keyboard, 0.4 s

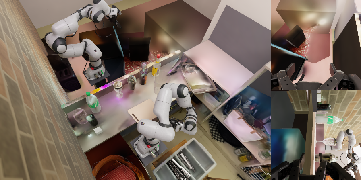R 219 1365 521, -92 0 39, 0 -100 0, 40. L -164 952 1317, 39 87 31, 59 2 -81, 90. Camera 1368, 0 86 52, 100 0 0

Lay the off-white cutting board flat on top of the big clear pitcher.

R> a12 w5
